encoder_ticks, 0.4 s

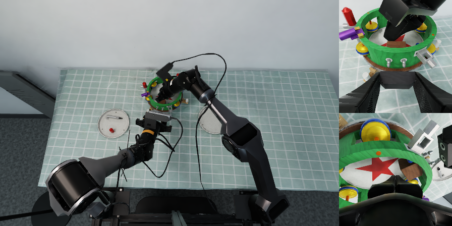R joints 35 139 -128 19 60 -18, 436 96 108, 15 48 -86, -76 61 21, 0. L joints -45 94 -32 -50 -34 25, 339 105 106, 83 -18 -52, -21 -98 1, 45. Camera 36 50 851, 39 1 -92, 2 -100 0
2446,3629,587,2268,2725,1842,0,1532,3114,1687,1477,1659,2329,45

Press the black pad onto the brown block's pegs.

2452,3624,594,2265,2727,1843,0,1541,3121,1677,1483,1665,2330,0
